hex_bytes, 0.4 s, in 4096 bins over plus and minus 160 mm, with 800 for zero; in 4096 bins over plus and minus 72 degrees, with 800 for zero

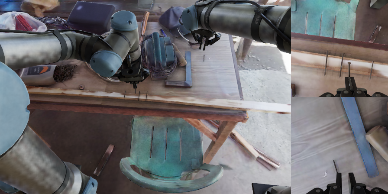R 233 674 737, 0 100 0, -90 0 44, 14. L -79 666 518, 0 100 0, -100 0 -4, 2. Camera 759, -4 82 56, 100 5 0

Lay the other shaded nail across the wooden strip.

54E7CC84F7FB8016C1D728A85308298017FC8A8FEB
